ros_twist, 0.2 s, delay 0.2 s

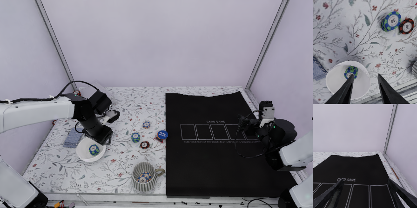R 378 -397 129, 99 7 -14, 6 -100 -2, 95. L 270 241 89, 16 -9 -98, -49 -87 0, 50. Camera -153 1 680, 74 3 -67, 2 -100 -2

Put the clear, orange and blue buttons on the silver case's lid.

right_twist: {linear: {x: 0.000, y: 0.000, z: 0.000}, angular: {x: 0.00, y: 0.00, z: 0.00}}
right_gripper: {position: 0.095}
left_twist: {linear: {x: 0.036, y: -0.146, z: -0.006}, angular: {x: -0.15, y: -0.18, z: -0.23}}
left_gripper: {position: 0.050}
